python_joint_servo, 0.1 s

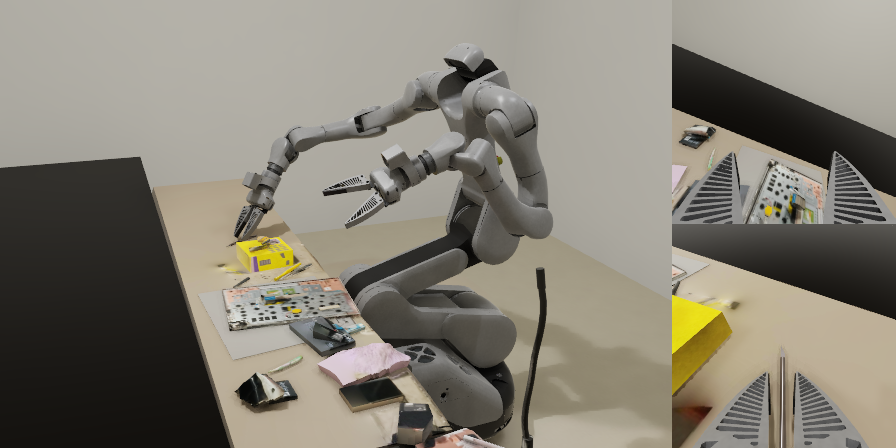R joints -63 -63 -13 -86 39 -38 33, 590 -408 28, 57 30 -76, 47 -88 0, 31. L joints 93 6 -18 -167 -81 62 58, 471 219 309, 93 -3 -36, 12 -92 37, 118. Camera 1010 1687 836, -32 -88 -34, -94 34 0
right.servo_j([-1.095, -1.107, -0.222, -1.508, 0.675, -0.666, 0.584])
right.gripper.move(0.031)
left.servo_j([1.617, 0.103, -0.311, -2.911, -1.421, 1.089, 1.021])
left.gripper.move(0.118)

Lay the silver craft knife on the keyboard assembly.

right.servo_j([-1.094, -1.103, -0.227, -1.499, 0.670, -0.658, 0.585])
right.gripper.move(0.032)
left.gripper.move(0.120)
